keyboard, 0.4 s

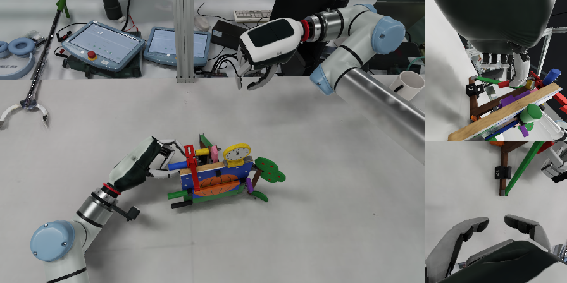R 116 579 539, -37 90 -24, -89 -42 -20, 26, tips 25 109 203, 29 147 205, 11 102 144, -14 105 142, -31 108 141. L -38 658 347, 100 3 -3, 3 -15 99, 12, tips -27 106 206, -30 133 209, -15 98 148, 10 103 143, 26 109 141. Camera 804, 4 85 52, 100 -4 0

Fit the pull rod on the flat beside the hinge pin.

R> z5 L> r5 w1 x12
